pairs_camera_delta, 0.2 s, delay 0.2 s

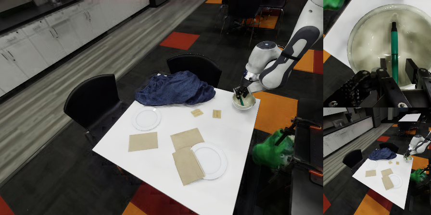R 478 -67 955, 9 59 80, -97 22 -5, 36. Camera 791, -12 -65 -75

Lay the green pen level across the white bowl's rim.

position x=+1 y=+6 z=+11 rotation rx=+0.5 ry=+0.3 rz=-0.4 grip=-12
